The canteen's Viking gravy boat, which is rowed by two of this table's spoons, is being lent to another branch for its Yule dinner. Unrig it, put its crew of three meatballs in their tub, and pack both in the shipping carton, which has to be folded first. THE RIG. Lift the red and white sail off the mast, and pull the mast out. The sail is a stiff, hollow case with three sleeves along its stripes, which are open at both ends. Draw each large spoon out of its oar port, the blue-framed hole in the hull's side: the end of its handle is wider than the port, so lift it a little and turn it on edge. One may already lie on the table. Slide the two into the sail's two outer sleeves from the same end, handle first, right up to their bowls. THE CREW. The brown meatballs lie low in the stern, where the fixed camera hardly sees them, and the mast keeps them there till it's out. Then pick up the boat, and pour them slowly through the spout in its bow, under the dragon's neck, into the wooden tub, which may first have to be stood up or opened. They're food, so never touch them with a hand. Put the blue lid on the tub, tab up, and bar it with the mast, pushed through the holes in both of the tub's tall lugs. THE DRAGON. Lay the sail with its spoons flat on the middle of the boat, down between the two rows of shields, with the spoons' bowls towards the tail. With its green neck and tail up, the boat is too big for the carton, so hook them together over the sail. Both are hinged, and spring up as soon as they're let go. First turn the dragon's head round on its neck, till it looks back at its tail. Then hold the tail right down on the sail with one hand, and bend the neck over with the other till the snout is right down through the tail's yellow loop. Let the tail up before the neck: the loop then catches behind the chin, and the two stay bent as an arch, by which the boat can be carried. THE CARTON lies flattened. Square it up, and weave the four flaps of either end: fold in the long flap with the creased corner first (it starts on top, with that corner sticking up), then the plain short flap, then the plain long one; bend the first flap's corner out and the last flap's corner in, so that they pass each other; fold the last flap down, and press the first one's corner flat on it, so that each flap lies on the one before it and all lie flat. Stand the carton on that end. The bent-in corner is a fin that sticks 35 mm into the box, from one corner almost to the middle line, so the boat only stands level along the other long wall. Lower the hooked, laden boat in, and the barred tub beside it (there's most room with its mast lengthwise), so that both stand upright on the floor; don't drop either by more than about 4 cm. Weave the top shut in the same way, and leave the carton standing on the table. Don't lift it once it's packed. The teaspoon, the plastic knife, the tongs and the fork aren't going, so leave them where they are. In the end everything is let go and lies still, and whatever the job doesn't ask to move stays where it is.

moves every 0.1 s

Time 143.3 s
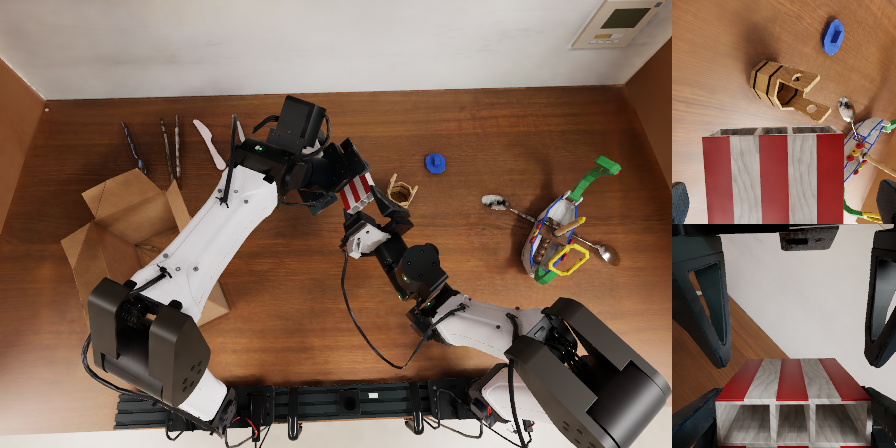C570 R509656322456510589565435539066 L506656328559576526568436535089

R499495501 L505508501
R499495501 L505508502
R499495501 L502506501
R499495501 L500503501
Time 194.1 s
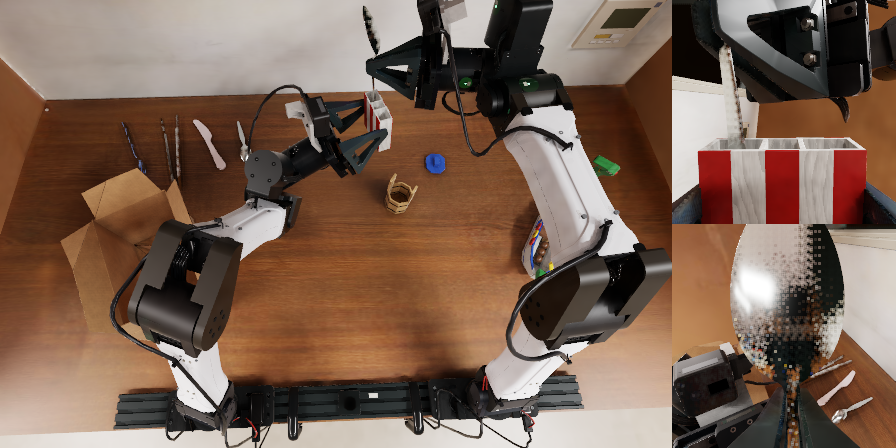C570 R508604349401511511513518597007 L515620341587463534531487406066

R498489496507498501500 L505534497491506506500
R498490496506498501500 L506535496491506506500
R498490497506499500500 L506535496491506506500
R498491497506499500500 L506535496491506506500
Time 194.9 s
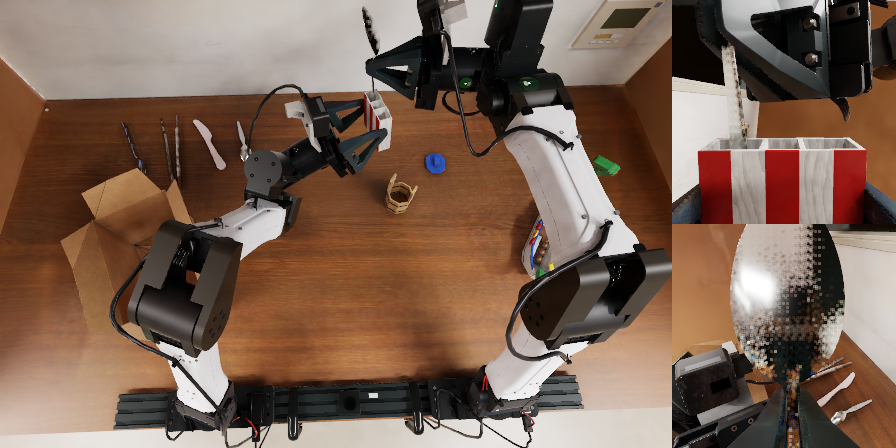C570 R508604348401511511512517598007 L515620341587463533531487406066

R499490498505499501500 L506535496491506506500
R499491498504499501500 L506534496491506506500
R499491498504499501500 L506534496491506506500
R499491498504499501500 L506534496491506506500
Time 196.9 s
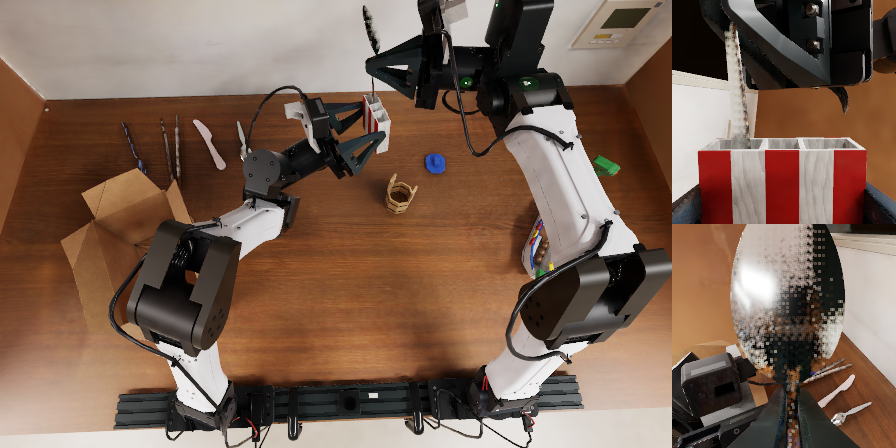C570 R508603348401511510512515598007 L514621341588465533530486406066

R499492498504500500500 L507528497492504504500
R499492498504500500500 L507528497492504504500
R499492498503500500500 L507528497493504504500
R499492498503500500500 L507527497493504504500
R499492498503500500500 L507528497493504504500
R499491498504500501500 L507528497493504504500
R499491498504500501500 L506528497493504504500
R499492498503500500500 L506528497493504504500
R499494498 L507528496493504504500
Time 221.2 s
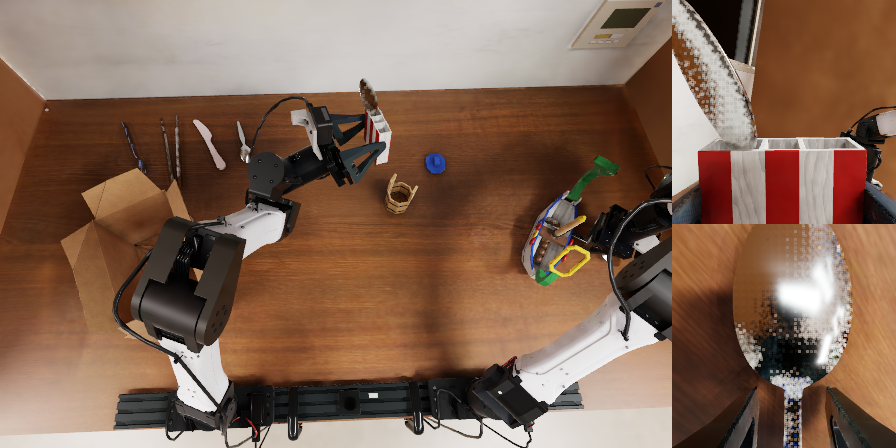C570 R641700310493600506446501416034 L516628340590471532528481406066

hold
hold
R500500500500500500466
R500500500500500500466
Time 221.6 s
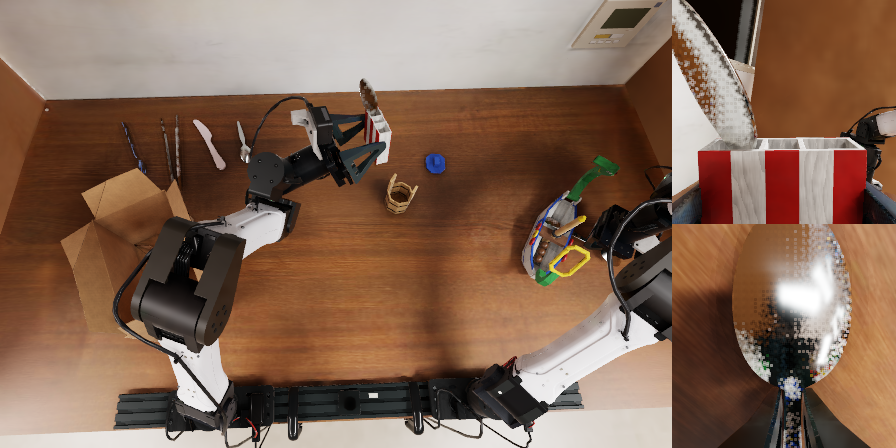C570 R641700310493600506446501416010 L516628340590471532528481406066

R500500500500500500489
R500500500500500500494
R500500500500500500494
R500500500500500500494
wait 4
R500498500506500495494
R501496501512500490494
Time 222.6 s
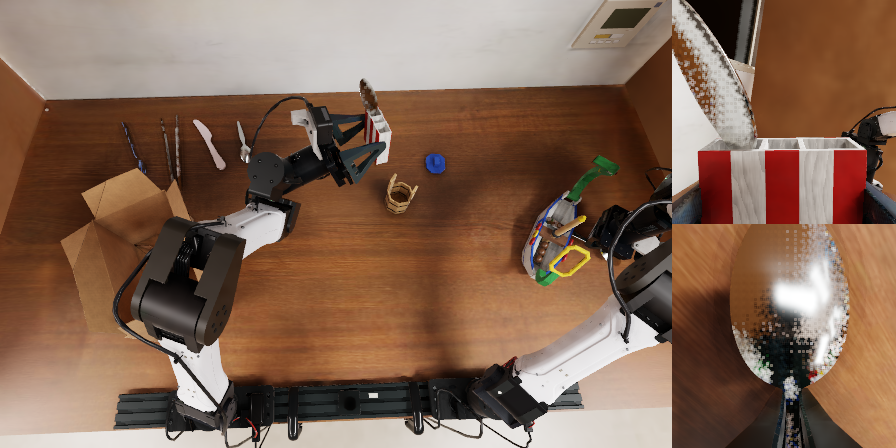C570 R642700310497599510446507416008 L516628340590471532528481406066

R500494500515500487494
R500493500515499486494
R499492499516499486494
R499492499516499487494
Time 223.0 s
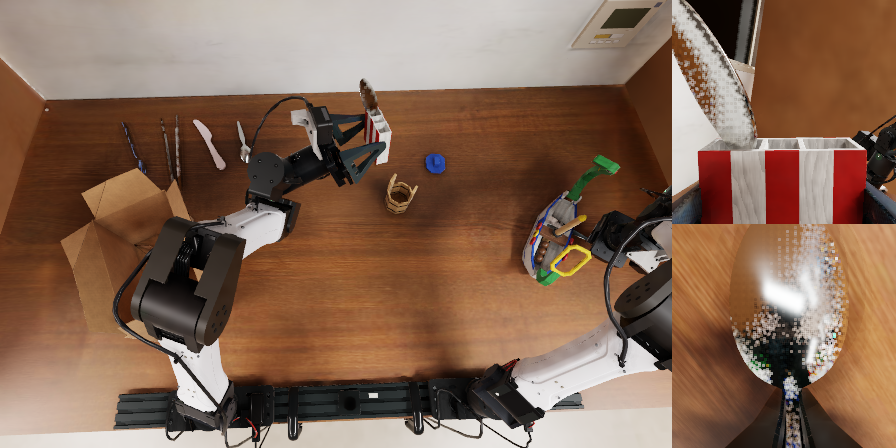C570 R642699311513594531449533420008 L516628340590471532528481406066

R499492498516499487494
R499492498516498487494
R499492498516498487494
R498493498516498487494
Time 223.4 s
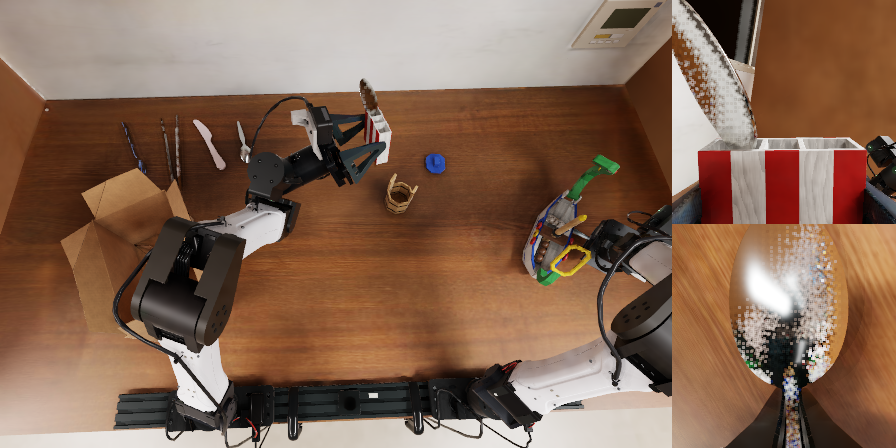C570 R643699312527582551457557430008 L516628340590471532528481406066

R498493498516498487494
R498493497516498487494
R498494497516498488494
R497494497516498488494
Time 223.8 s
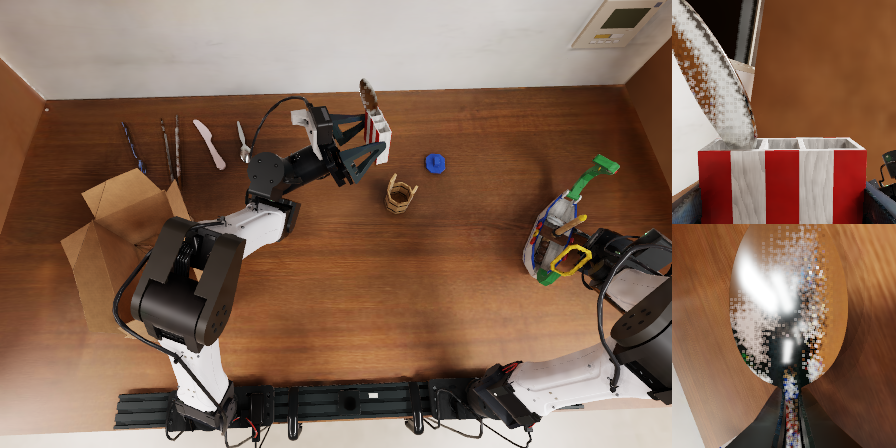C570 R644697312540563566469578445008 L516628340590471532528481406066

R497496498516497489494
R495498501516496490494
R492501502516495492494
R492501504517494492494
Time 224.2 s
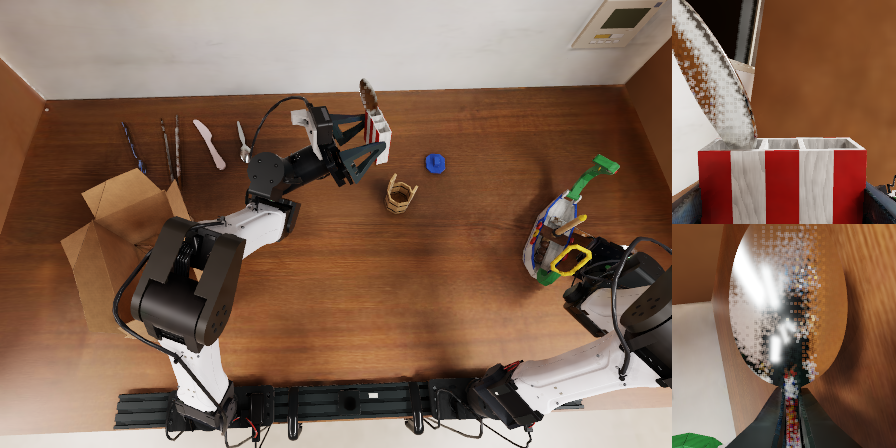C570 R646695312550540577485591462008 L516628340590471532528481406066

R492502504511495496494
R492504503505495501494
R494498505502496501494
R495497505502496500494
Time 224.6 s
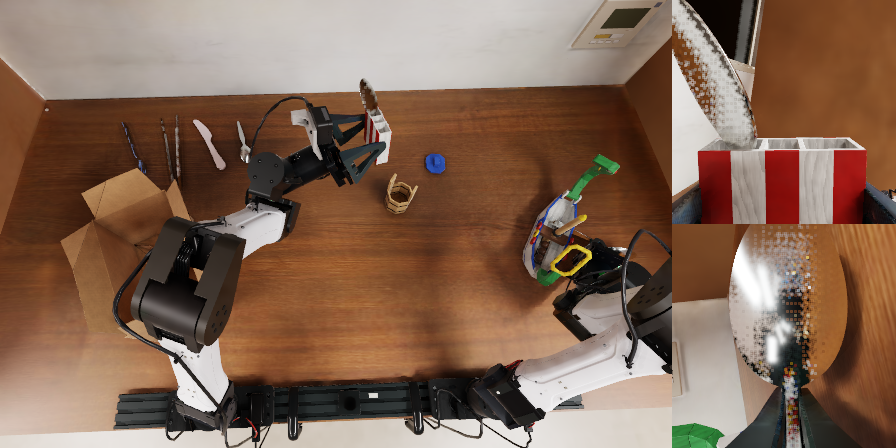C570 R645696312550535579486594468008 L516628340590471532528481406066

R496497505502496500494
R496497505501496499494
R496497505501496499494
R496496505501496499494
R496496505501496499494
R496496505501496499494
R496496505501496499494
R496496505501496499494
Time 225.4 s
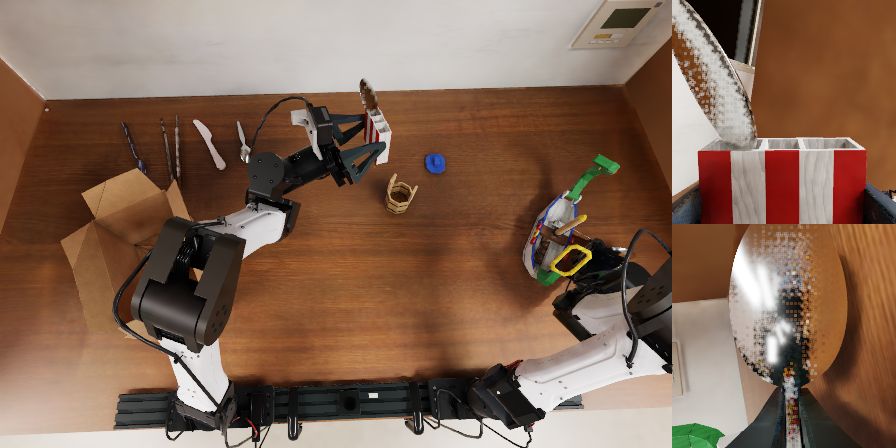C570 R645696312549535580486594468008 L516628340590471532528481406066

R496496505501496499494
R496496505501496499494
R497497504501497499494
R499497503
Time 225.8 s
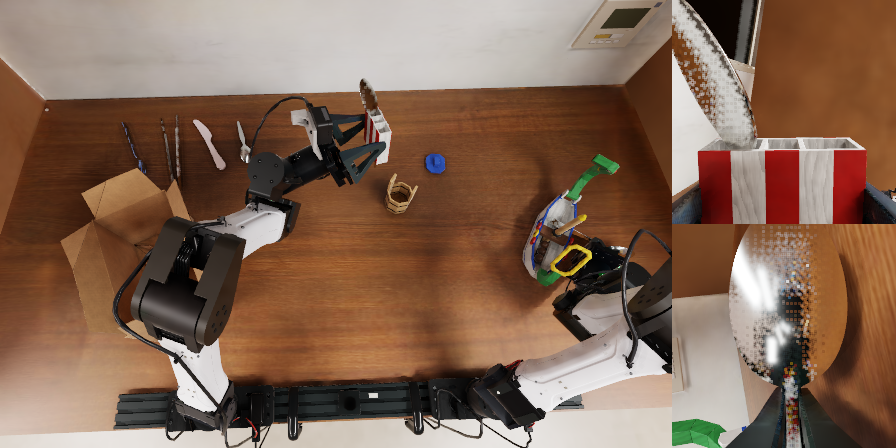C570 R644696312548534581486594468008 L516628340590471532528481406066

R499497503
R499497503
R499497503
R499497503
R499497503
R499498502
R501498501
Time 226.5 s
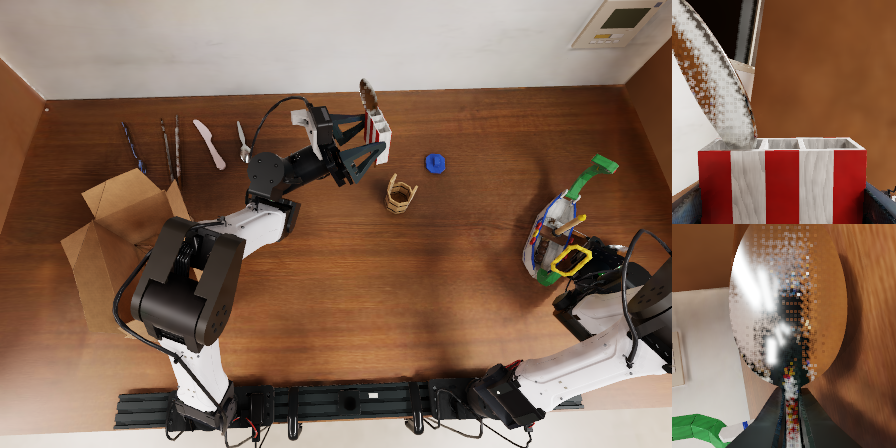C570 R643696313546534582487594469008 L516628340590471532528481406066

R502498500
R503499500
R503499500
R503499500
R503499499
R503499499
R503499499
R503499499
R506499497499505499494
R508499494499508499494
R513499489500511499494
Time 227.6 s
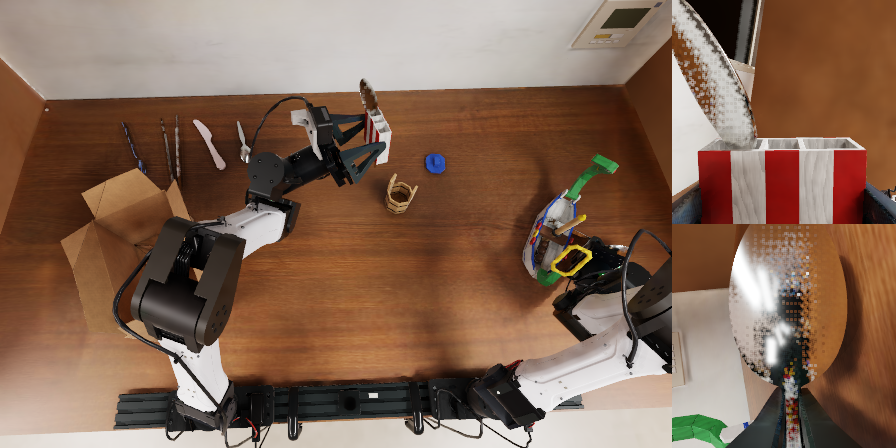C570 R644696313547533582487594469008 L516628340590471532528481406066

R516499486500512500494
R517501483499512501494
R517502481499512501494
R519502478499512501494
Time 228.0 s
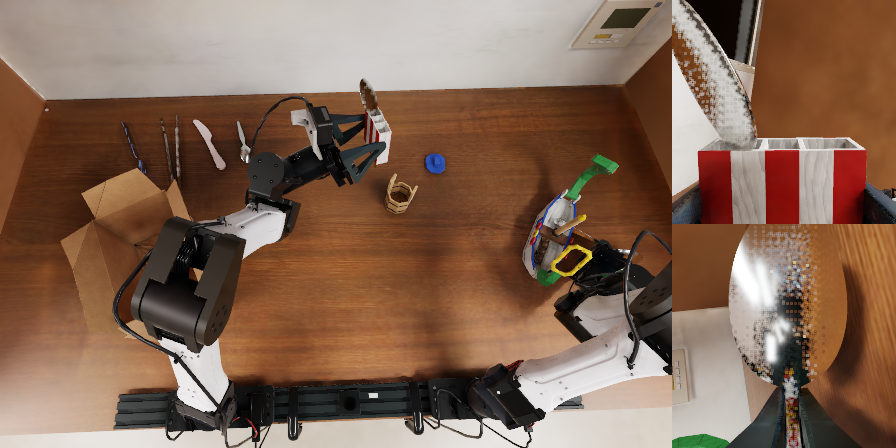C570 R648695310553533578486594470008 L516628340590471532528481406066

R518502477500512502494
R519502476500512502494
R519502476500511501494
R516502479499510501494
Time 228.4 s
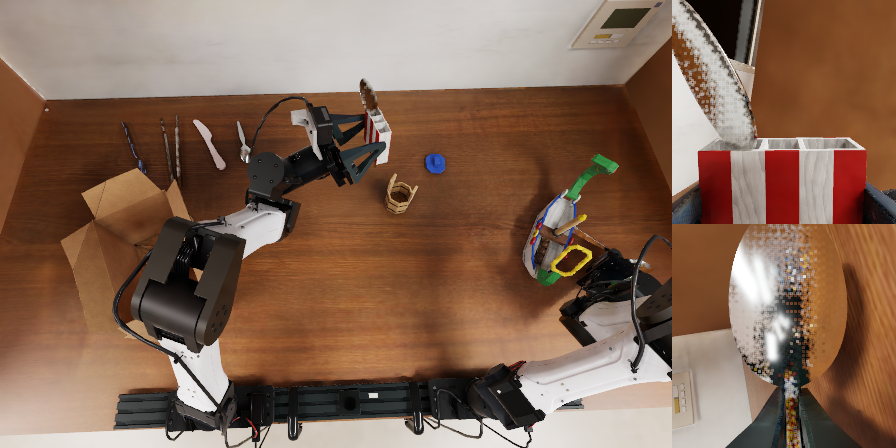C570 R652695304559533574483594472008 L516628340590471532528481406066

R514502481499509501494
R511502484499507501494
R510502484499507501494
R509502485499506501494
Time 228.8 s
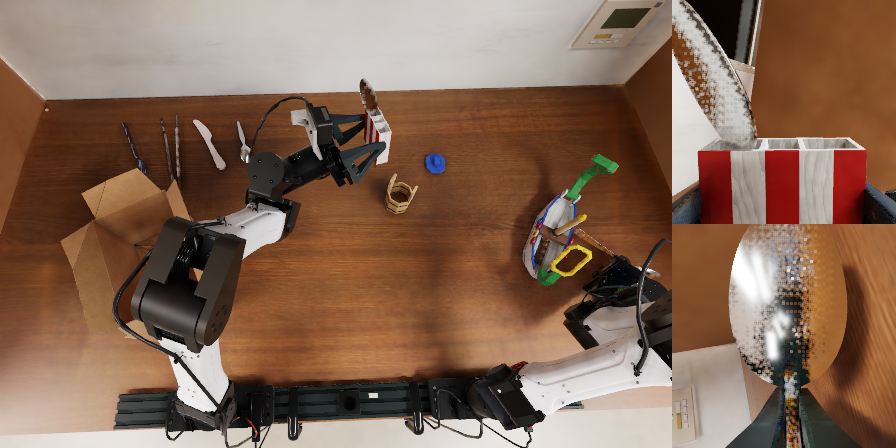C570 R655695301562533571482594472008 L516628340590471532528481406066

R508502486499506501494
R508502487499505501494
R508502487499505501494
R506502489499504501494
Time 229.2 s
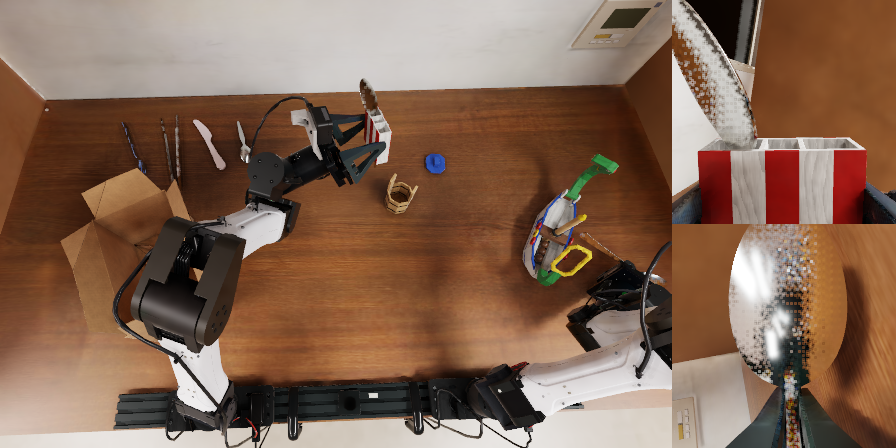C570 R657695298564533569481594473008 L516628340590471532528481406066

R504502492499504501494
R502502495499503501494
R502502495499503501494
R502502495
R502502495
R502502495499503501494
R501502496
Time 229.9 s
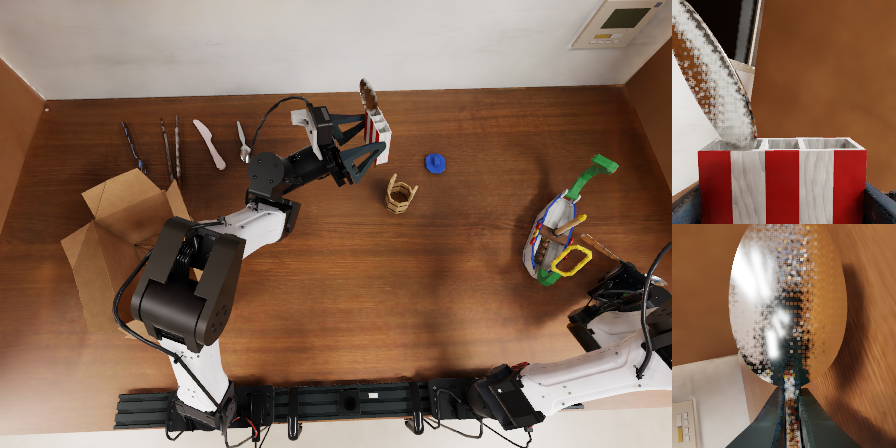C570 R658695297564533569481594473008 L516628340590471532528481406066

R502501496
R502501497
R502500497
R502500497
R501500497
R501500498
R501500498
R501500498
R501500498
R501500498
R501500498
R501500498
R501500498
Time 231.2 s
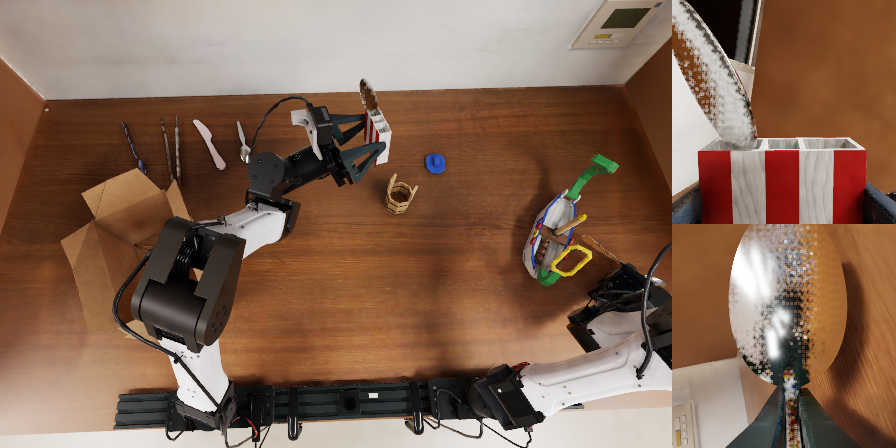C570 R658696297565534568480594472008 L516628340590471532528481406066

hold
hold
hold
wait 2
R503477498495499494494
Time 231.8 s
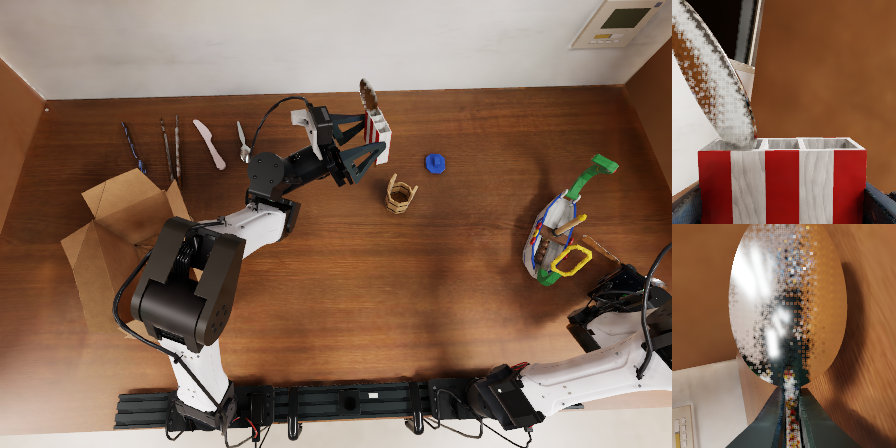C570 R658696296565536567479593471008 L516628340590471532528481406066

R506455495490499489494
R507435498488495480494
R507430502488492473494
R502444504486490474494
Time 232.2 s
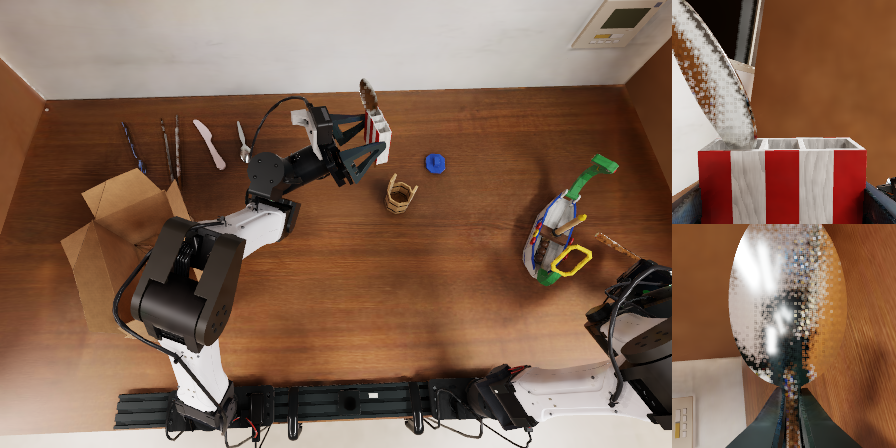C570 R658681294567534566492592461008 L516628340590471532528481406066

R499452506484490475494
R498451507484489475494
R498447509484488474494
R499444511485488473494
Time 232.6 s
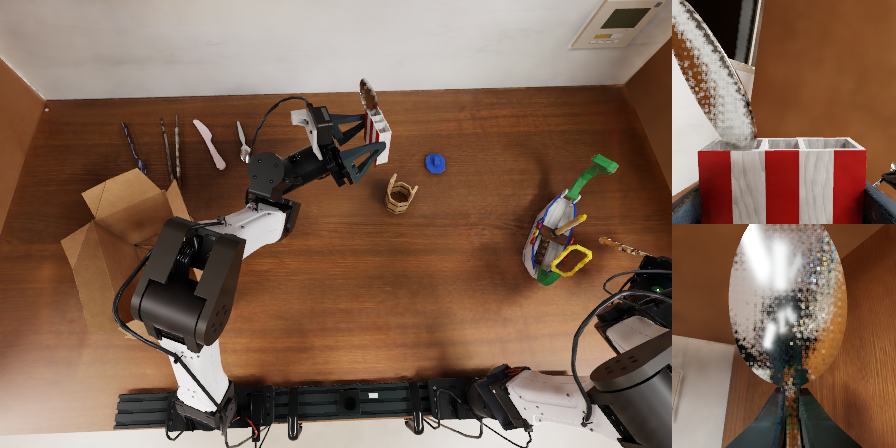C570 R657670293567533566512583446008 L516628340590471532528481406066

R500440513486487472494
R498439514486486472494
R496440515486485472494
R495439516486485472494
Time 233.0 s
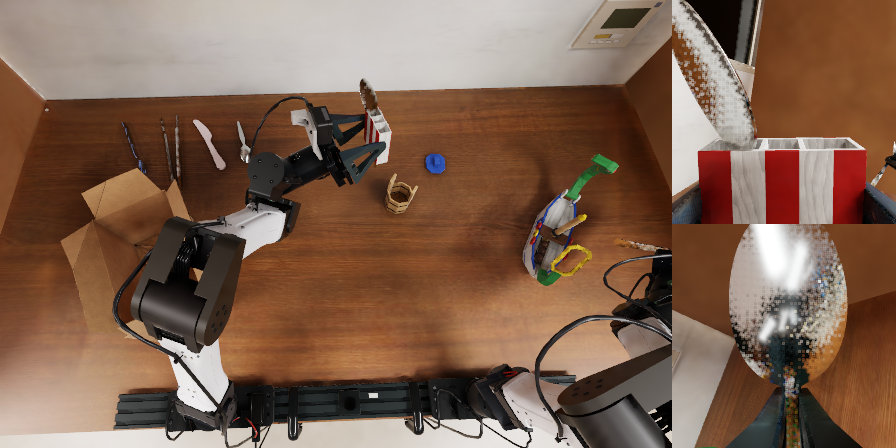C570 R656657294567530568534569436008 L516628340590471532528481406066

R494439517486484472494
R493438517486484472494
R492437517486484472494
R491437517486484472494
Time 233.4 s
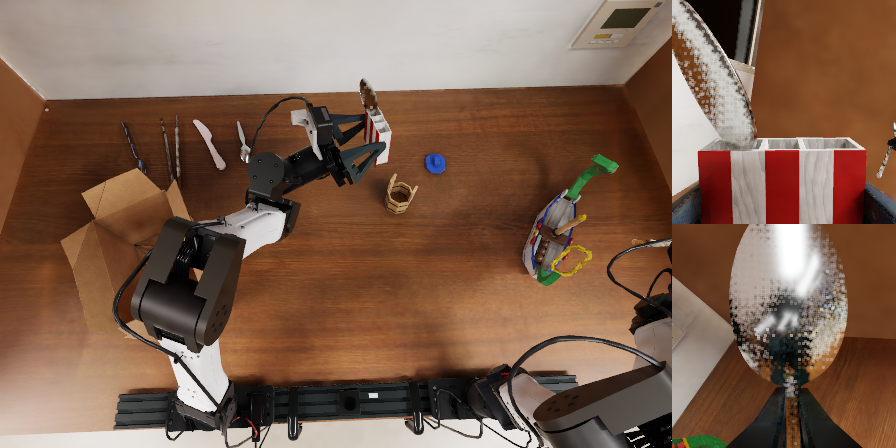C570 R656644296565528571553549431008 L516628340590471532528481406066

R490437516486483472494
R488437517487483472494
R486436516487482472494
R479437517489480473494
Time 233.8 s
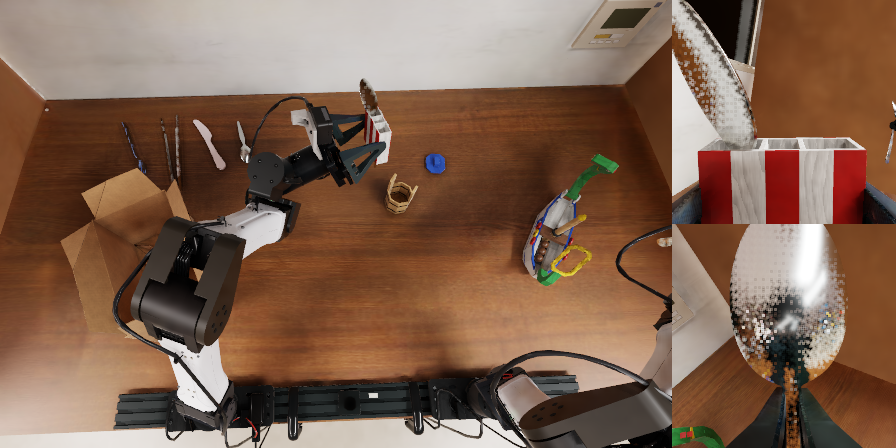C570 R654631298561528574570526433008 L516628340590471532528481406066

R472438519490478473494
R462445521494476478494
R455452523497474482494
R457460521500476487494
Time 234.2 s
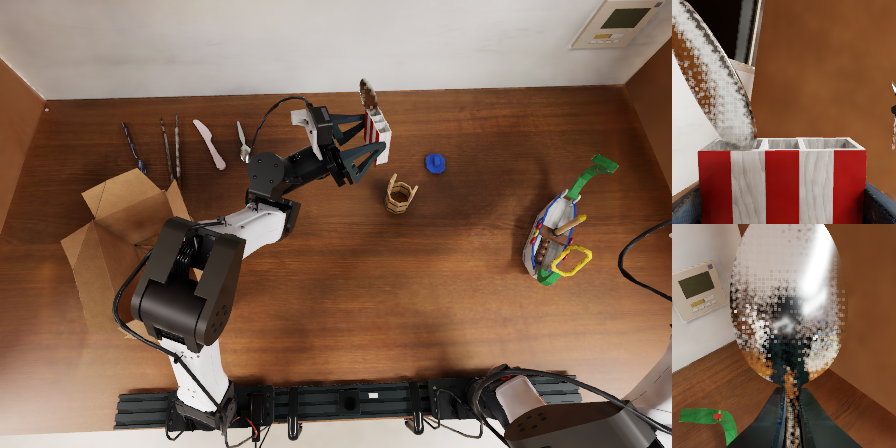C570 R645620302550526583584510446008 L516628340590471532528481406066

R455465521502476490494
R451468521504476493494
R451469520505477495494
R449468519505477495494
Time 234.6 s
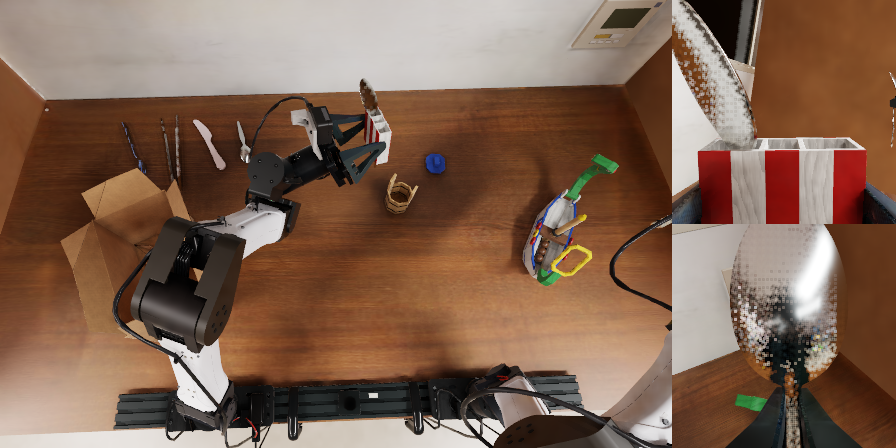C570 R634616306534525591593509463008 L516628340590471532528481406066

R447469518505476496494
R449470517505477496494
R449470516506477496494
R447471516506476497494
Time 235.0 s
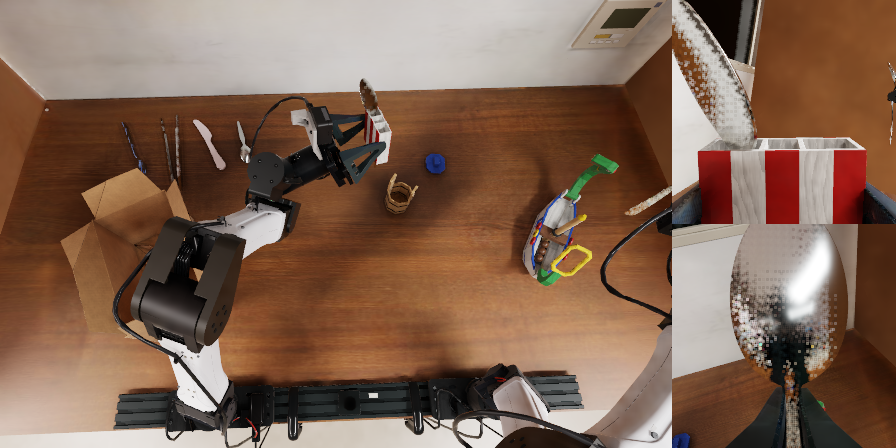C570 R621613311516523596598510481008 L516628340590471532528481406066

R449472515506477497494
R448472514506477497494
R447471513506477498494
R449472512505478498494
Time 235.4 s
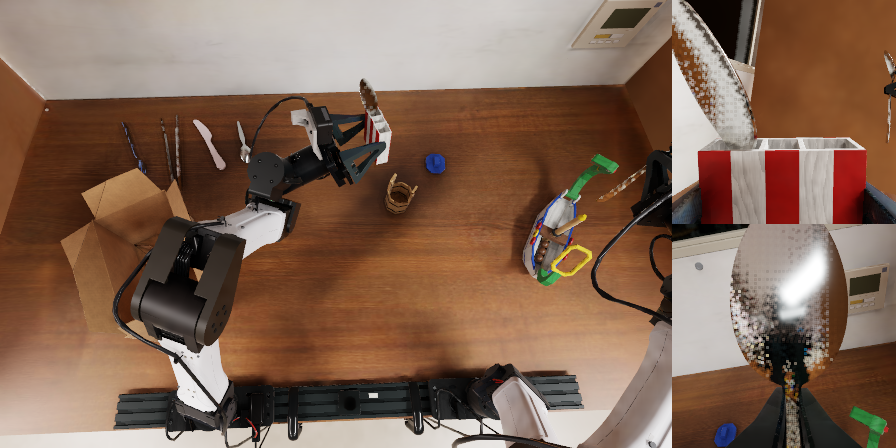C570 R607610316497521598599512501008 L516628340590471532528481406066

R449472511506478498494
R447472511506477499494
R450474510506478499494
R450474510505478500494
